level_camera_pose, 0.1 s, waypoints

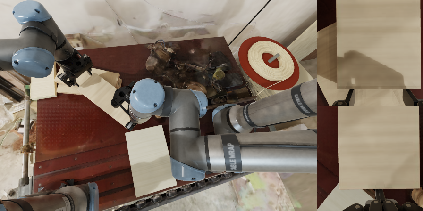R -21 606 155, -10 99 7, 59 0 81, 0. L -264 615 332, 10 99 -7, -59 0 -81, 72. Camera 748, 11 93 34, 99 -12 0
R495651289490599507559500581000 L434654333510599493441500419072

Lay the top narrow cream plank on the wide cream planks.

R498651281489599508563500578000 L442654328511599492437500422071
